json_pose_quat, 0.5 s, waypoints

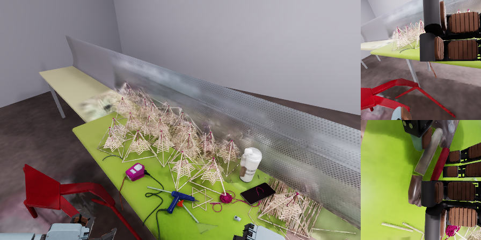R 298 -243 26, 9 4 -100, -78 -62 -9, 38, tips -71 -73 108, -81 -125 116, -55 -131 113, -14 -82 62, 5 -92 53. L 362 359 75, 82 32 -47, 32 -94 -8, 147, tips -81 47 121, -118 210 87, -92 222 82, -12 82 61, 8 92 52. Base. Camera 53 -3 788, 83 0 -55, 1 -100 1
{"right": {"position": [0.298, -0.243, 0.026], "rotation": [0.036, -0.899, 0.436, -0.033], "gripper": 0.038, "thumb": [-0.071, -0.073, 0.108], "index": [-0.081, -0.125, 0.116], "middle": [-0.055, -0.131, 0.113], "ring": [-0.014, -0.082, 0.062], "little": [0.005, -0.092, 0.053]}, "left": {"position": [0.362, 0.359, 0.075], "rotation": [0.116, -0.849, -0.122, -0.501], "gripper": 0.147, "thumb": [-0.081, 0.047, 0.121], "index": [-0.118, 0.210, 0.087], "middle": [-0.092, 0.222, 0.082], "ring": [-0.012, 0.082, 0.061], "little": [0.008, 0.092, 0.052]}, "base": [0.000, 0.000, 0.000]}

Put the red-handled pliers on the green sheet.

{"right": {"position": [0.301, -0.241, 0.016], "rotation": [0.040, -0.901, 0.430, -0.036], "gripper": 0.054, "thumb": [-0.072, -0.070, 0.110], "index": [-0.083, -0.130, 0.117], "middle": [-0.061, -0.144, 0.116], "ring": [-0.014, -0.081, 0.062]}, "left": {"little": [0.008, 0.092, 0.053]}}
